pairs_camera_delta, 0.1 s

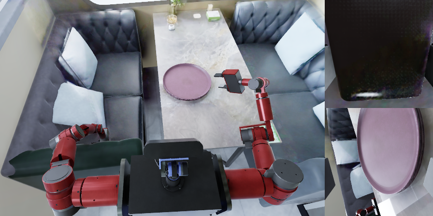R 362 -175 1213, -62 -16 77, 47 70 53, 78. L -425 288 1442, -9 56 82, -6 -83 56, 75. Camera 1366, -2 -56 -83

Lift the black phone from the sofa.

R: position x=+0 y=+0 z=+0 rotation rx=+0.1 ry=+0.1 rz=+0.0 grip=+1 | L: position x=+0 y=-2 z=-2 rotation rx=-0.1 ry=+0.0 rz=+0.1 grip=-40
